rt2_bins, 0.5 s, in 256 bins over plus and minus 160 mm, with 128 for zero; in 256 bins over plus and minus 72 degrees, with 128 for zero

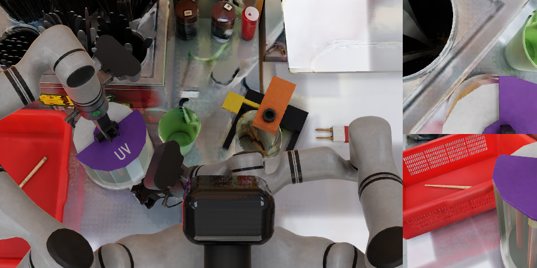R 205 178 73, 8 69 -72, 93 -31 -19, 0. L 305 233 178, 0 1 -100, -76 -65 -1, 12. Camera -62 38 1220, 33 0 -95, -1 -100 0

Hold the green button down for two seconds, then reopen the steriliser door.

0 128 129 126 128 129 127 255 128 128 128 128 128 111 255
